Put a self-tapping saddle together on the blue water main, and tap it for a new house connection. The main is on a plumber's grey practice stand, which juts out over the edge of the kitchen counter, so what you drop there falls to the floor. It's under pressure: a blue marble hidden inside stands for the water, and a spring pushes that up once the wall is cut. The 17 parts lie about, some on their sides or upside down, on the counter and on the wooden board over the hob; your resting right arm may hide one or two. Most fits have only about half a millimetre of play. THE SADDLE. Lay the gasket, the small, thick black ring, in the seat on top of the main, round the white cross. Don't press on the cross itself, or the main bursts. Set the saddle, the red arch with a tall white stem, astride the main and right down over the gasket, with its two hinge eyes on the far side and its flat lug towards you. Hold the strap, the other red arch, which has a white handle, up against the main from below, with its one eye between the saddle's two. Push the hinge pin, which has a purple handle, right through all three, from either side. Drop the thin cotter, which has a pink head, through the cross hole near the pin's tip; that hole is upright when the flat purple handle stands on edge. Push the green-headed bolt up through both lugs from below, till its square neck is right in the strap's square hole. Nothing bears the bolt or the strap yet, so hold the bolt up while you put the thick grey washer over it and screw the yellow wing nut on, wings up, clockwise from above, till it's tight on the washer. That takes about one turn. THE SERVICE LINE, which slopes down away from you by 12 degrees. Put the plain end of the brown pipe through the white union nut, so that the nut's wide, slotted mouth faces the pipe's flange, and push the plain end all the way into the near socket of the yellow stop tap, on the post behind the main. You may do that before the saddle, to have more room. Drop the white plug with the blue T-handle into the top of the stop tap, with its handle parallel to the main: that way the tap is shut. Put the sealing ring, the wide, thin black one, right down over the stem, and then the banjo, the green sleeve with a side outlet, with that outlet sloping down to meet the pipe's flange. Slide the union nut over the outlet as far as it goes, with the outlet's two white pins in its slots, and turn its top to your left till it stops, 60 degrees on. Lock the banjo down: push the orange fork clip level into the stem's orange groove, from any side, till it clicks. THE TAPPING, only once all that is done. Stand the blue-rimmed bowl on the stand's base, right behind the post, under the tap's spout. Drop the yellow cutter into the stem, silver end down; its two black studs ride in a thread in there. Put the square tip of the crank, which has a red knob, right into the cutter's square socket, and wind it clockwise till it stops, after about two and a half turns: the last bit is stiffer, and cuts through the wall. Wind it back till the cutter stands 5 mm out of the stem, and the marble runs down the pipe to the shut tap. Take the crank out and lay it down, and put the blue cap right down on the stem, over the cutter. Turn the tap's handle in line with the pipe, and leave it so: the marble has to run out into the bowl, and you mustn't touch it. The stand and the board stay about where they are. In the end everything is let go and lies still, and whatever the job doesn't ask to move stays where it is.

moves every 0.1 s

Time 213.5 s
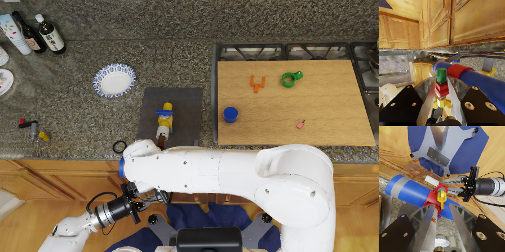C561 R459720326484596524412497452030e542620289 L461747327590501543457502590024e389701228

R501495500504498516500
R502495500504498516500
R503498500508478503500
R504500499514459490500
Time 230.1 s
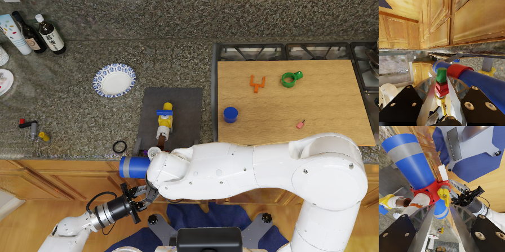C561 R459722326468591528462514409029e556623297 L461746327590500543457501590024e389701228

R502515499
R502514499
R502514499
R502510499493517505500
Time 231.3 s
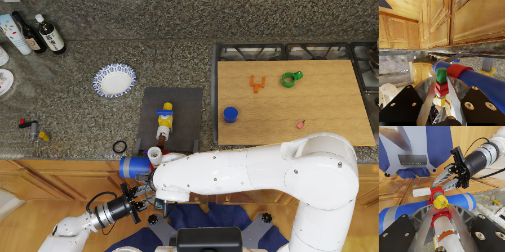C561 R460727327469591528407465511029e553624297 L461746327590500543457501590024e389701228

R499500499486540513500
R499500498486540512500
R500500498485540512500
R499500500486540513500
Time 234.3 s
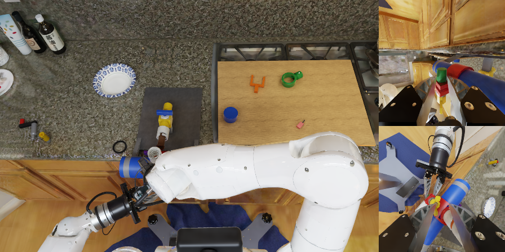C561 R458720325466590527431457558029e556623297 L461746327590500543457501590024e389701228

R510503504519451481500
R506502503516456484500
R503501504516458486500
R502501504516458487500
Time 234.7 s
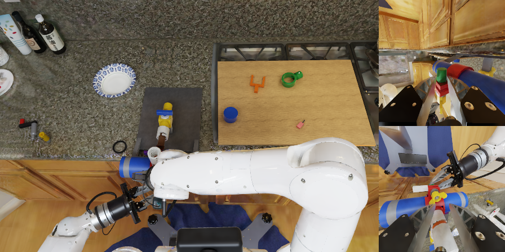C561 R459721326468591528405470490029e554620292 L461746327590500543457501590024e389701228

R503501502515457486500
R502501502515458486500
R500500502515458487500
R500500501515457487500
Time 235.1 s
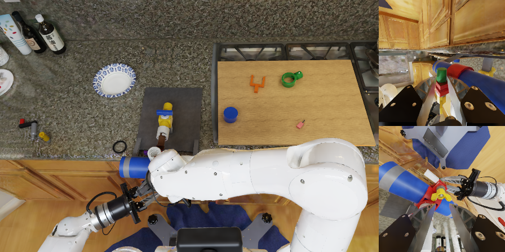C561 R460721326469591528429497429029e554621293 L461746327590500543457501590024e389701228

R500500500515457487500
R499499500515457487500
R499500499514457487500
R498500499513457488500
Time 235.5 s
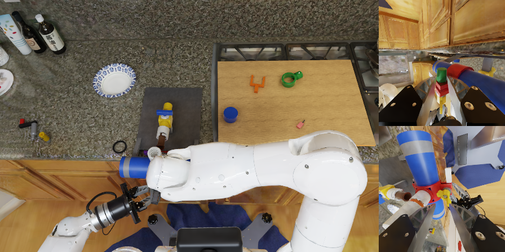C561 R460721326469591529487526404029e557625299 L461746327590500543457501590024e389701228

R498504499507475494500e502506508
R498509499502491498500e494493492
R503512501
R503512500
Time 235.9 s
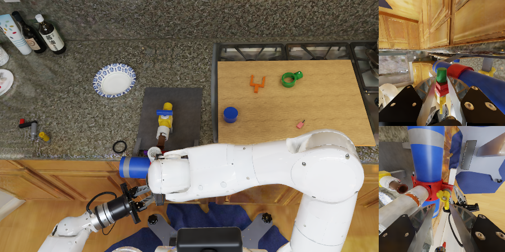C561 R460724326468591528502530405029e556626300 L461746327590500543457501590024e389701228

R502510500e492492491
R501510500e491490488
R503509502
R502509501
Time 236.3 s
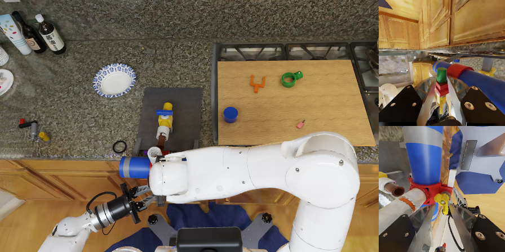C561 R460727326468591528502530405029e553624297 L461746327590500543457501590024e389701228

R501507500
R501505500494518505500e494493490
R501502500488535511500e492489485
R503501503487540511500
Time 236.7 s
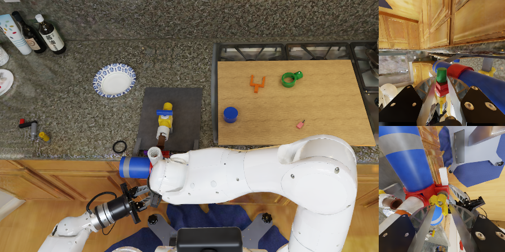C561 R459728325467590527469517406029e551622294 L461746327590501543457501590024e389701228

R503501503487540511500
R504502502486540511500
R505503501486540511500
R505504500486540510500
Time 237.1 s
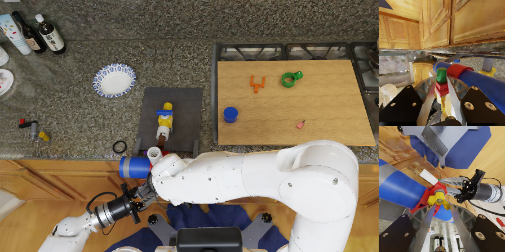C561 R459727326467590528421489440029e550620291 L461747327590501543457501590024e389701228

R505505499486540510500
R505505498485539511500
R504505497485539511500
R503505496484540511500
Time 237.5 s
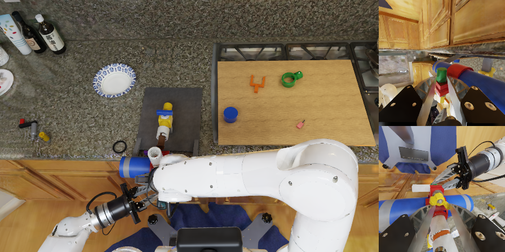C561 R460728327468590529405467499029e551620292 L461747327590501544456502590024e389701228

R501504495485539512500
R500501498486539513500
R500500498486539513500
R500500498485540512500
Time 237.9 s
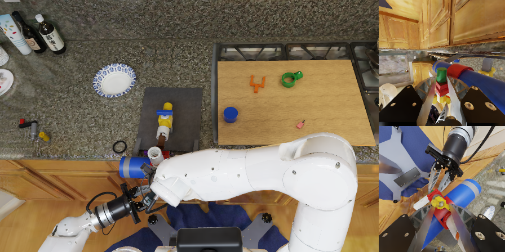C561 R460728327469591529430458558029e553624297 L461747327590500544456502590024e389701228

R499500498485540513500
R498500499486539513500
R499500498486539513500e502504504
R499500498491522507500e498495495
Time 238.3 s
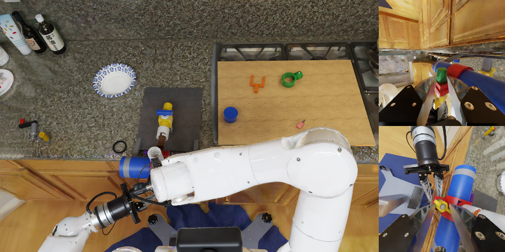C561 R460728325468591527477465591029e556628303 L461747327590500544456502590024e389701228

R502500503498508502500
R501501502
hold
hold
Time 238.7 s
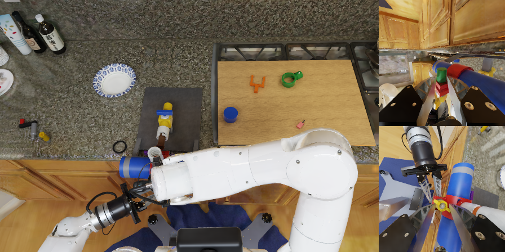C561 R460728326468591527481466592029e555627302 L461747327590501544456502590024e389701228

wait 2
R501500501493520506500
R501500501487540512500
R502500502491529508500e492488486
R503501502497512502500e493491489
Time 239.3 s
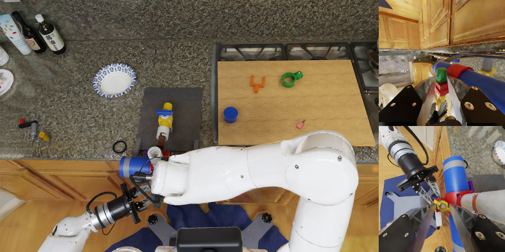C561 R460728326468591527516477596029e554625299 L461747327590501544456502590024e389701228

R502501502
hold
R500501500493520506500
R500501500486540512500
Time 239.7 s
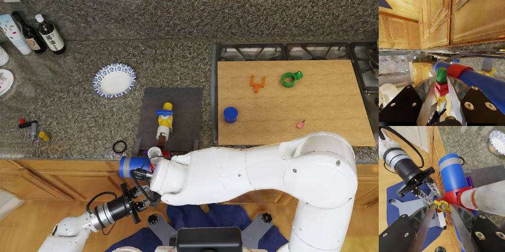C561 R459728326468591527538486592029e553623297 L461747327590501543457501590024e389701228

R502500501491527507500
R503501501498507501500
R502502500
R502502500
R502502500
R502502500
R502502500
R502501500
R502501500
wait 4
R502497499502494497500
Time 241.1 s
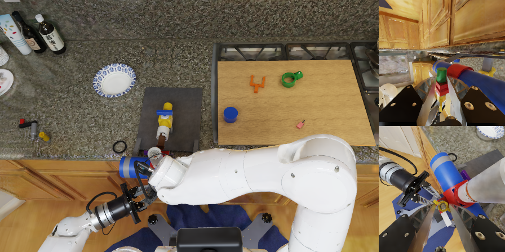C561 R460728326469591528550491586029e552622295 L461746327590500543457501590024e389701228

R503493498504488496500
R501489495504487497500
R498484495503488498500
R498479495502493500500
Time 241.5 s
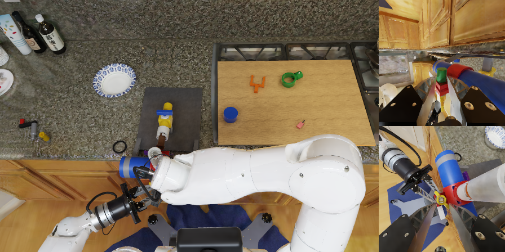C561 R463725325471592527535484592029e555622295 L461746327590500543457501590024e389701228

R497475495501497502500
R496482496
R495491498e501496494
R495495499e499497495
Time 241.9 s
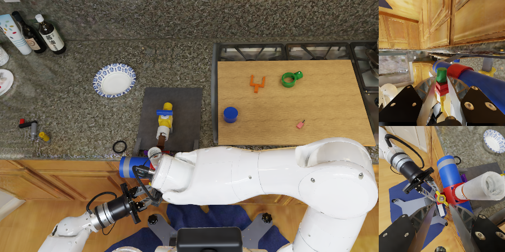C561 R464721324470591527533484593029e558621293 L461746327590500543457501590024e389701228

R495496500
R495497499
R495496499
R495496499
R495497499
R495497499
R495497499
R495497499
R495497499
R496497499
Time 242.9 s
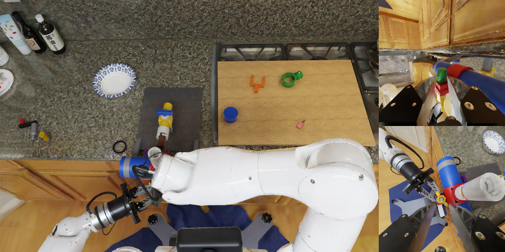C561 R463720324469591527533484593029e557620292 L461746327590500543457501590024e389701228

R497497500
R498498500
hold
hold
R494504504
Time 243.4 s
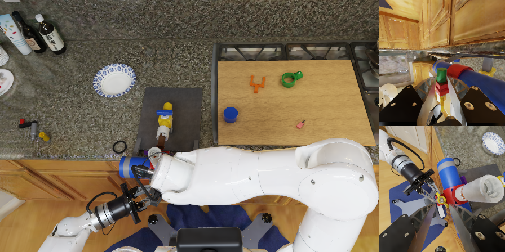C561 R462720324468591527533484593029e557620292 L461746327590500543457501590024e389701228

R490508507501500500500
R494508505
R499504503507481494500
R501501502514462488500
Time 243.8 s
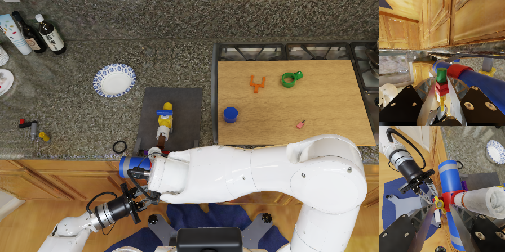C561 R460722326469591529514474596029e555622295 L461746327590500543457501590024e389701228

R499500499515455486500e505507509
R499501498515453486500e499497495
R503501500518451484500
R506503502519448481500
